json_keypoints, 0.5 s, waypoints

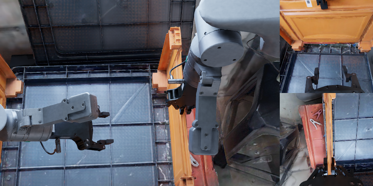R 386 -80 272, 0 6 -100, 21 98 5, 6. L 405 94 229, 2 -76 -65, -99 9 -14, 54. Camera 131 88 914, 44 -12 -89, -26 -96 0
{"right": {"points": [386.2, -86.7, 391.8, 383.0, -92.8, 271.3, 388.6, -67.2, 272.7]}, "left": {"points": [402.3, 185.4, 306.6, 368.6, 97.5, 223.6, 441.3, 90.8, 233.8]}}

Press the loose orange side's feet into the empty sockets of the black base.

{"right": {"points": [386.1, -85.2, 376.6, 384.7, -89.2, 256.2, 389.0, -69.7, 257.2]}, "left": {"points": [402.5, 185.4, 306.6, 368.7, 97.5, 223.5, 441.7, 90.9, 233.9]}}
